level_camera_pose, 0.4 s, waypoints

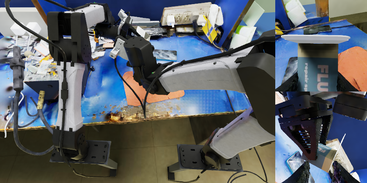R -9 371 445, -8 23 97, 44 -87 24, 32. L 1 408 518, 96 22 -18, -20 9 -98, 37. Camera 562, -2 85 53, 100 3 0
R498593361492523597544413524032 L500602380596522482480509402037

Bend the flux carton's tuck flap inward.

R496588364512500599551414494032 L500602380596522482480509402034
